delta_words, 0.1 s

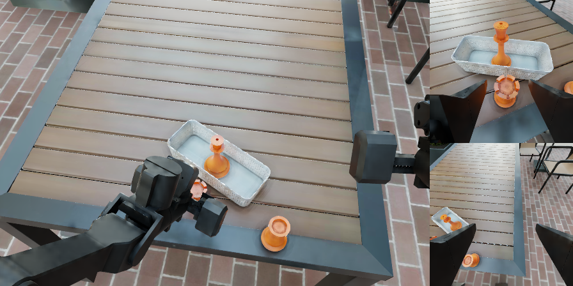R 265 395 261, 5 64 76, 100 0 -6, 86. L -43 622 305, 38 64 66, 87 0 -50, 60. Camera 728, 0 83 55, 100 0 0

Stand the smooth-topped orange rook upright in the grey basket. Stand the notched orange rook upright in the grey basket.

R left 28 down 45 away 12 tipnear 1 ccw 5 L right 0 open 1
